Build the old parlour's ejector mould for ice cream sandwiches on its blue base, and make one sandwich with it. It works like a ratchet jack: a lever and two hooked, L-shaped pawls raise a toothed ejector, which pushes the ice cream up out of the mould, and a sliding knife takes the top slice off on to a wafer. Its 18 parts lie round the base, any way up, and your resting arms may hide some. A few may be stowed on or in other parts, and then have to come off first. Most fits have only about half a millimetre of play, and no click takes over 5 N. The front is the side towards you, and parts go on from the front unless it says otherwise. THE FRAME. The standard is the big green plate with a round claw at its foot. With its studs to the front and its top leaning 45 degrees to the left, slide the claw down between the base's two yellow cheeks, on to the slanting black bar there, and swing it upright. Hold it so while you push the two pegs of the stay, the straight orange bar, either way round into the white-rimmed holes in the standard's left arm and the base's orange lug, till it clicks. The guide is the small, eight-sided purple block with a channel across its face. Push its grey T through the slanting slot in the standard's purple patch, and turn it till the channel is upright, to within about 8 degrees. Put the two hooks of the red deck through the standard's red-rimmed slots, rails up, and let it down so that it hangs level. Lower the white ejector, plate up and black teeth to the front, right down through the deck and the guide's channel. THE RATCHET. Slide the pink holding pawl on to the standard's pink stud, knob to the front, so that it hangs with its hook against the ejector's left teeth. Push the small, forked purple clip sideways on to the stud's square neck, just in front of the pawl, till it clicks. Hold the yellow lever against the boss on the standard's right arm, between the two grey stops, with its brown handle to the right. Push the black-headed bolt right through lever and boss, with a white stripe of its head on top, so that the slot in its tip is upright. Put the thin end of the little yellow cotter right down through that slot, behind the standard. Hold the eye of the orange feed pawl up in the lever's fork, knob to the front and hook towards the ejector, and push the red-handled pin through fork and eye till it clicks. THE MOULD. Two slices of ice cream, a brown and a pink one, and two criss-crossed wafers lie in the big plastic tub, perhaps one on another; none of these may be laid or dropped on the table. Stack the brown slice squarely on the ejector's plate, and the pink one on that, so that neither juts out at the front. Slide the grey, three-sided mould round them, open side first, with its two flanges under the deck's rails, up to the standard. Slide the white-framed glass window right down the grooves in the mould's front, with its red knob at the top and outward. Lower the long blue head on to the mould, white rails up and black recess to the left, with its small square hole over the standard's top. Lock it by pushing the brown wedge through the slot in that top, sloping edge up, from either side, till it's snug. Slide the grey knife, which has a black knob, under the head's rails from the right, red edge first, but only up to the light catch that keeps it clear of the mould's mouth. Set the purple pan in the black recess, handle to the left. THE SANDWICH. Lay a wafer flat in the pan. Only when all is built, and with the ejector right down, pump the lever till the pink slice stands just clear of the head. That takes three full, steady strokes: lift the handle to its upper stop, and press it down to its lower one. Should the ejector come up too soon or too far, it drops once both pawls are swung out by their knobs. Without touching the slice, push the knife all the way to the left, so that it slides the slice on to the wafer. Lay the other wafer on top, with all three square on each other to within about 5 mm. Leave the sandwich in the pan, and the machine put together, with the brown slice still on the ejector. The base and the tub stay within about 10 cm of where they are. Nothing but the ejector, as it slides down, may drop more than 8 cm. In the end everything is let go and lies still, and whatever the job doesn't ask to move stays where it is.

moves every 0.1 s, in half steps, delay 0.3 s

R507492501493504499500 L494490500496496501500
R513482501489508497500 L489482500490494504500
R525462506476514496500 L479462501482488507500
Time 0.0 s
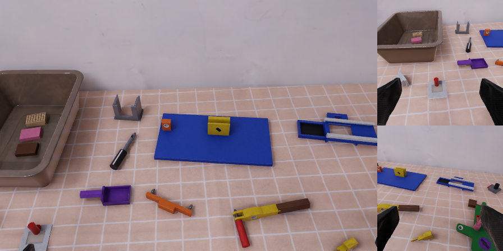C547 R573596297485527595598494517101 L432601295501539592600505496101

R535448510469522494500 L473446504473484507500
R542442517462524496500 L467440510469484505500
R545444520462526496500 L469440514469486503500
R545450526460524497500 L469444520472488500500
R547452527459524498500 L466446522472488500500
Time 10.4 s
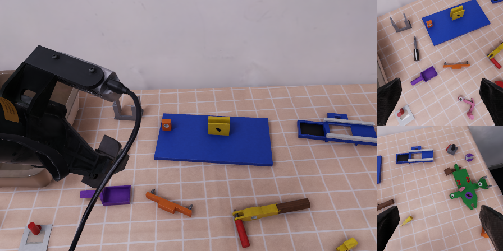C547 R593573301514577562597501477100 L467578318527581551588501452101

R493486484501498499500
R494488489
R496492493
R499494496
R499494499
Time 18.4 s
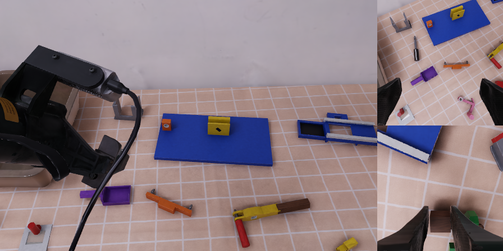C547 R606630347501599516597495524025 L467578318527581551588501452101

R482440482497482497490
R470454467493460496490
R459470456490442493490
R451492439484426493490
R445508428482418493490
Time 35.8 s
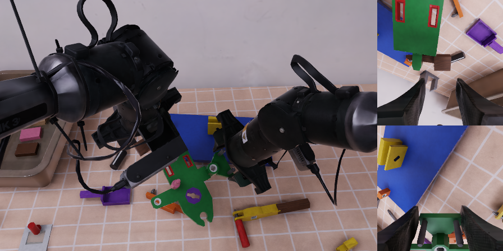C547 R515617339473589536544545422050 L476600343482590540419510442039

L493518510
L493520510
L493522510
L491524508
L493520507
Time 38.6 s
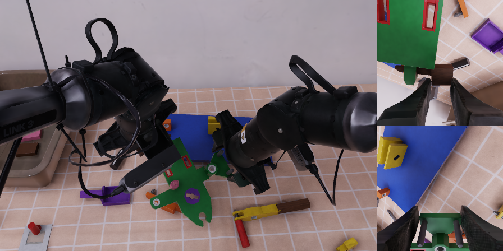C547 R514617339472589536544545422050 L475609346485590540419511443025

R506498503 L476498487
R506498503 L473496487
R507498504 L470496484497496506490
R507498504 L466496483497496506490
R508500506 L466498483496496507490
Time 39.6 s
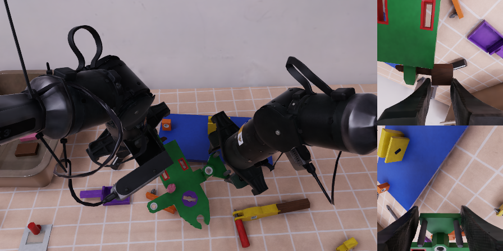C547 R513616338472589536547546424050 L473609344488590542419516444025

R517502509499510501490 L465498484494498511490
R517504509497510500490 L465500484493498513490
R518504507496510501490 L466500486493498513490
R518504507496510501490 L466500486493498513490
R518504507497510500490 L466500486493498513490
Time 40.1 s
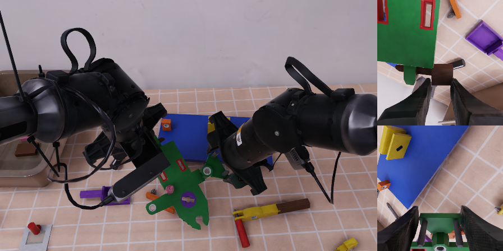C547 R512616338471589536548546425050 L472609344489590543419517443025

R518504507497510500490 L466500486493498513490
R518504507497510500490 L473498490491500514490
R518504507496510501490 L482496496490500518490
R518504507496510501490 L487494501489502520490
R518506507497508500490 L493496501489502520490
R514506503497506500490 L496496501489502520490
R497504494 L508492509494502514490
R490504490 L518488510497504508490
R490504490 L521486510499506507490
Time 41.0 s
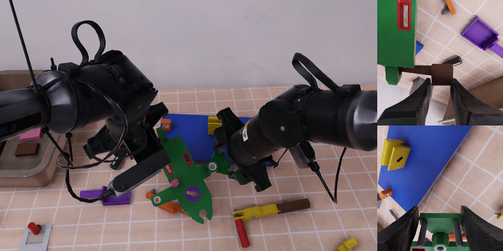C547 R515616340472589537543546422050 L470609344482591538418508443025

R492504491 L525486509499508507490
R493502493 L527486507499506507490
R494502494 L525486509501506504490
R493500496 L523486506503506500490
R494500497 L523486506504506499490
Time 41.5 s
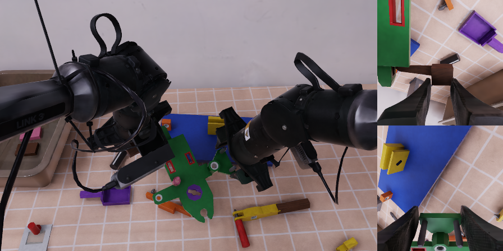C547 R516616340473589537542545421050 L470609346476591534418500443025

R496500499 L523484506506506497490
L521486504506506497490
R504500504 L521486504504506499490
R504500504 L520486503504506499490
R504500504 L517488503503504497490
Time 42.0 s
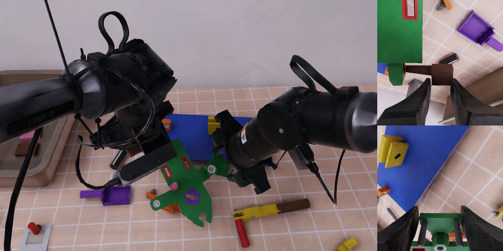C547 R514617339472589536545545423050 L471609346474591532418497443025

R503502503 L511490500
R501504501 L510492499
R501504501 L509494497
R500504500 L507494499
R500504500 L507496499
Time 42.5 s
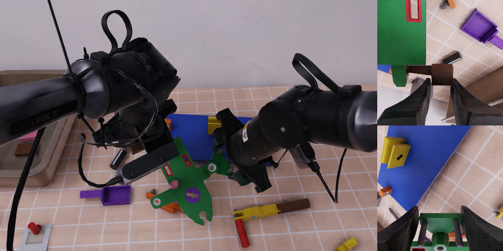C547 R515616339472589537545546423050 L472608347474590534417497444025

R500504500 L504496499
hold
hold
hold
hold
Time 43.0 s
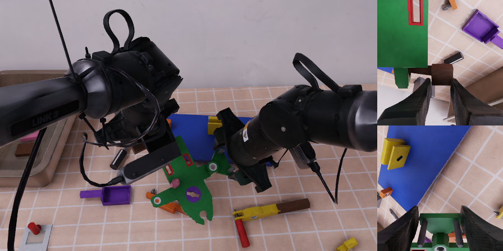C547 R515616339472589537544546423050 L473608347474590534417497445025

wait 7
L494508503
L489516503
L483516500
L476514496
L470512493
L466512491
L465512490
R504498501 L462512490497498506490
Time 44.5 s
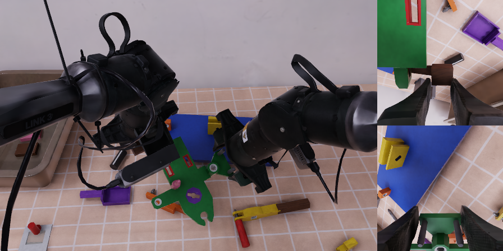C547 R515616339472589536545545423050 L473608347477591536416500446025

R504498501 L463512488497496506490
R504498501 L460514488496496507490
R504500501 L460514488496496507490
R504500501 L462514490496496507490
R504498501 L468514493496498507490
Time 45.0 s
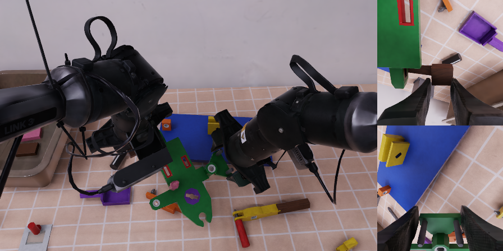C547 R514616339472589536545546423050 L471608345479590537416502446025

L470512496496498507490
L473512498496498507490
L475514497496498507490
L475514497496496507490
R496498499 L475518497496496507490
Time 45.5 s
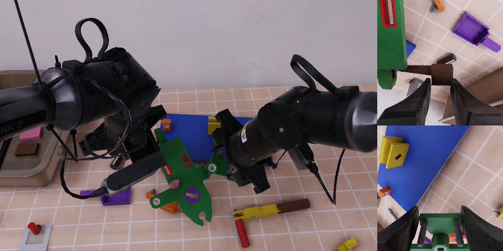C547 R514616339472589536544546422050 L469608344479591537416502446025

R496498499 L477516497496498507490
R496498499 L484514498497498506490
R496498499 L492510500
R496498499 L496508499
L497504500
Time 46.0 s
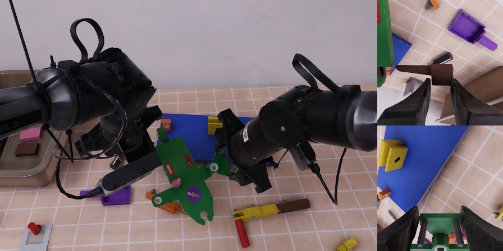C547 R515617339472589536543545422050 L466609344477590536416501445025

hold
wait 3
R514490514503504503490 L494508483494494494490
R530480527503510506490 L487516467492486489490
R545454560513514516490 L475530435483470477490
R556428591524516527490 L471538411478456469490
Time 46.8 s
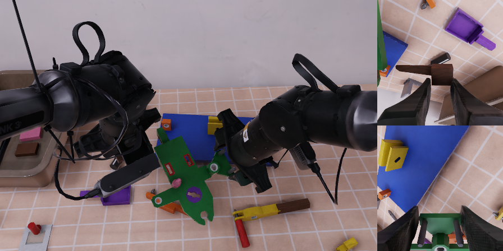C547 R515617340472589536543545422050 L465610344476590535416499445025

R559404613538516530490 L475538398476448465490
R559390625549516530490 L481536395478444463490
R540386626559514523490 L486530398479444465490
R525386627568512517490 L491528402482444467490
R491392619576510503490 L498528418483450472490
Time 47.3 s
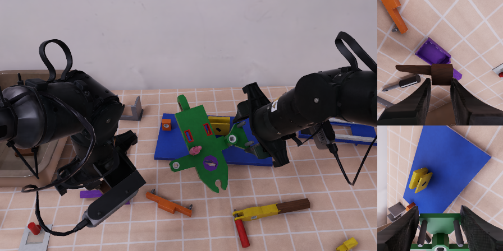C547 R525608353467581548533558426050 L458617328482597516432500426025

R467406612581510493490 L502532434487456476490
R444434586578516479490 L506538458493468482490
R429452559575518468490 L507544473497478486490
R431472524568526458490 L507530490500488492490
R435482500563532452490 L507516499500494494490
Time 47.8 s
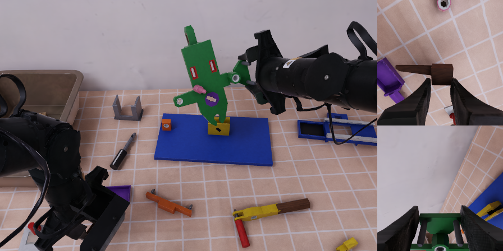C547 R524590377465547581528588461050 L455625309496600499461498408025

R448492467555540445490 L507504501
R461500446548546441490 L504500499
R486498457531534461490 L504500499
R504492479517522480490 L504500499
R514486500509512497490 L504500499
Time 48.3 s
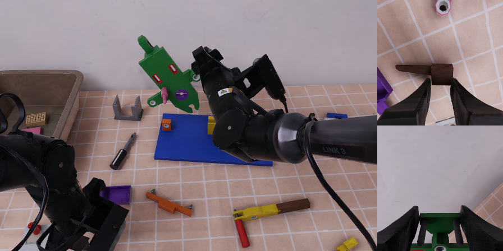C547 R508589378488514598555583495050 L455629308501600499467500406025

R517484509506508503490
R513488507503506503490
R511492506503506503490
R511494506
R507496504
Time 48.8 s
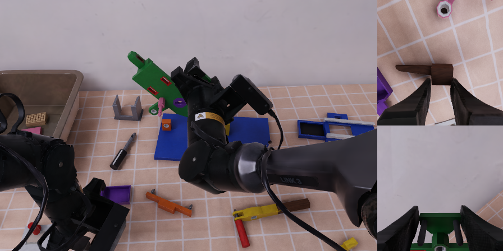C547 R505589373498505600566575497050 L456629308502600499468500405025

R503500503
hold
hold
hold
hold
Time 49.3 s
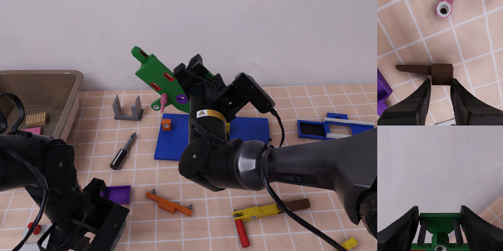C547 R506588374501504600565576497050 L456629307502600499468499405025

hold
L500506500
L500512500501498501490
L500516500
L501516501
L501510501
L501506501
L500500500
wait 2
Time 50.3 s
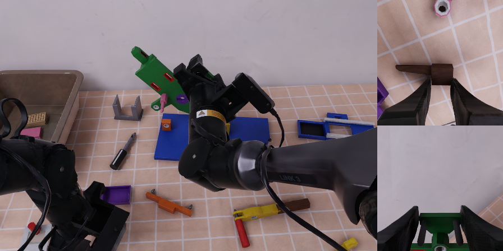C547 R506588374501504600565576497050 L455631307501600499469499405025

hold
hold
hold
L500500500500500500514
L500500500500502500514
L500500500500502500509
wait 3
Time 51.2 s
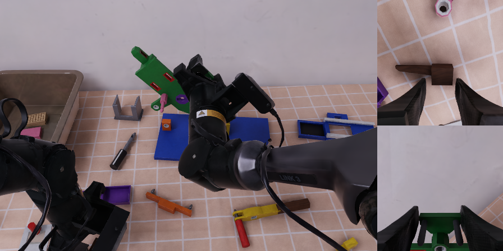C547 R506588374501504600565576497050 L455631307501600499470499405037

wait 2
L500494500
L500488500
L500470500
L500452503
L500432503
L500422503
L499442501
L499466501
L499484501
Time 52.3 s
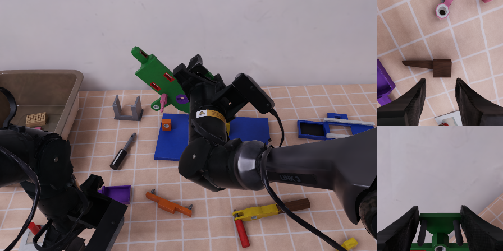C547 R506588374501504600565576497050 L456625307502600499468500405038

L499490501
L499490504
L499490504
L499492504
L499494501
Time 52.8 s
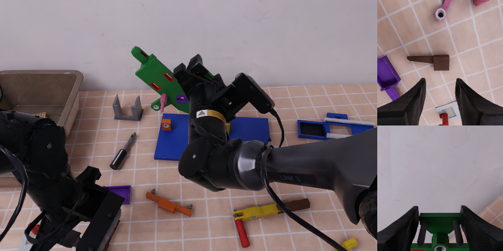C547 R506588374501504600565576497050 L456620307501600499467499406038

hold
hold
hold
hold
R507508499 L510498504499490493540
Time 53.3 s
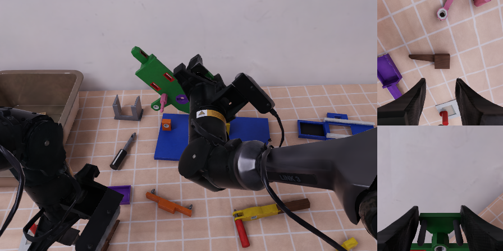C547 R506588374501504600565576497050 L456619307501600499468500405038

R513514499 L520494506497480486540
R524524499 L539486517493460470540
R531532497 L558478524490444459528
R525522500 L568470537486434452515
R514512500 L569466544486430449500
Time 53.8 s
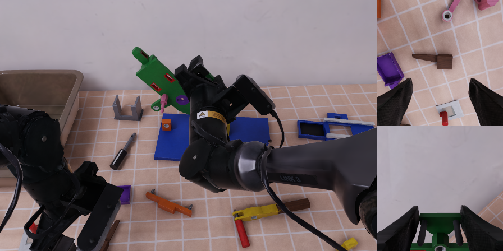C547 R507589374501504600564577496050 L457618308506600499475501403079

R506504500 L565458554485430448500
L563450561485432445500
R504502499 L556440571486434443500
R506502500 L550434577486434441500
L539424585486436441500
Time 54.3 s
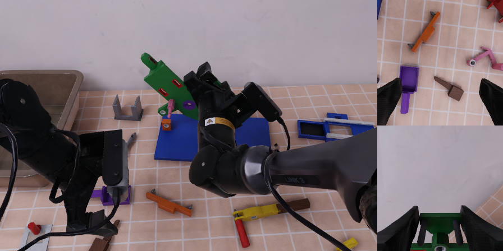C547 R510592374501504600564577496050 L468611317537593503520495402100

L531418591488436439500
L518410595488438436500
L509406598489440435500
L494398602489442432500
L481392603491444431500
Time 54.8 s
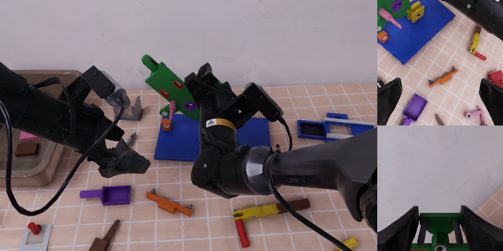C547 R511592374501504600565576496050 L476596334565573521556473421100

L484426569493464453500
L494462537496482473500
L503490511497494489500
L504500504
L503502503
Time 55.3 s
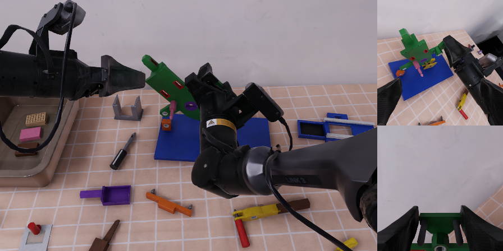C547 R511592374501504600565576496050 L474577352577546545564446446100

L503504503
L503504503
L501504501
hold
hold
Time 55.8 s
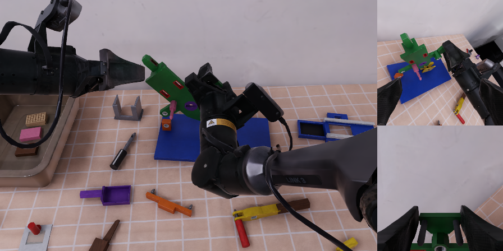C547 R511592374501504600565576496050 L474576353577544546563443447100

hold
R503500497
R504500496499502499490
R504498496
R503496497
R503496497
R503494497
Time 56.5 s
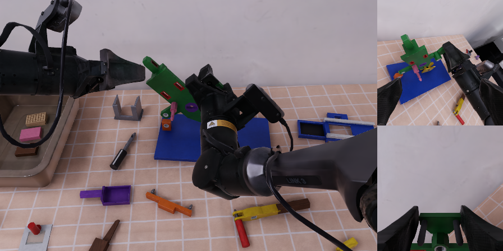C547 R511593374501504600565576496050 L474577353577543546563443448100

R501494499
R501496499
hold
hold
hold
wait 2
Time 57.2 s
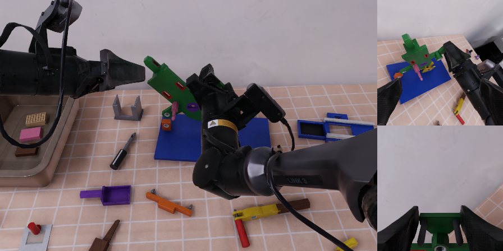C547 R512593374502504600566575495050 L474577353577543546563443448100

hold
R500502497
R503504497
R506506500
R508510500
R507512499
R504510499
R503508500
R501506501
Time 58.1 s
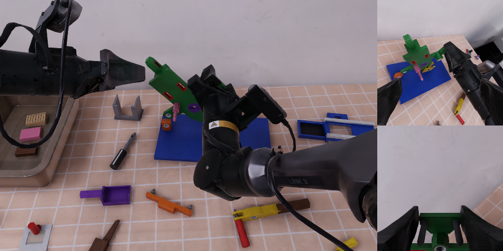C547 R513593373503504600565575495050 L474577353577543546563443448100

R501506501
R501506501
R500504500
hold
hold
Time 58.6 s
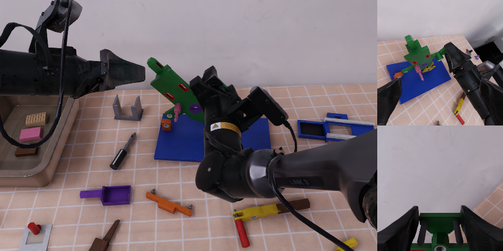C547 R513594373503504600565576495050 L474577353577543546563443448100

hold
R503504500
R506508500
R508510500
R510512499
R510510499
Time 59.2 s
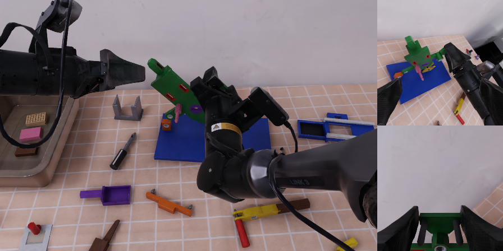C547 R514594373502504600565576495050 L474577353577543546563443448100

R510512499
R511514497
R511512497
R513514499
R513516499
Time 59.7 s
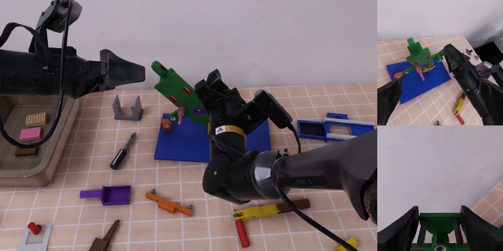C547 R515596373502504600565576496050 L474577353577543546563443448100

R510514499
R513516499
R513518499
R513518499
R516520499
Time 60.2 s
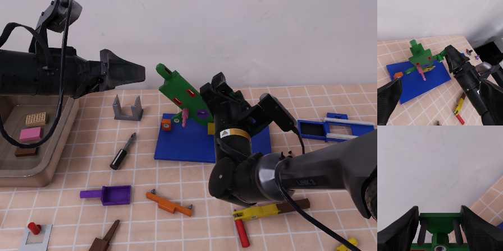C547 R517597373502504600565576496050 L474577353577543546563443448100

R517524500497504494490
R517524500497504494490
R516524499499504493490
R516524499497504491490
R514524500497504491490
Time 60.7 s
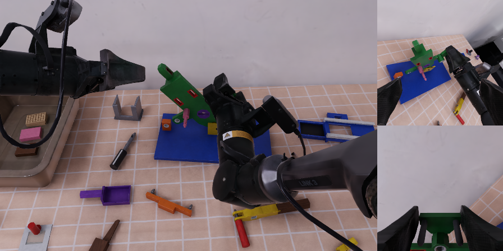C547 R518598372501503600563578497050 L474577353577543546563443448100

R514524500497504491490
R516524502497504491490
R500500500500500500490
R500500500
hold
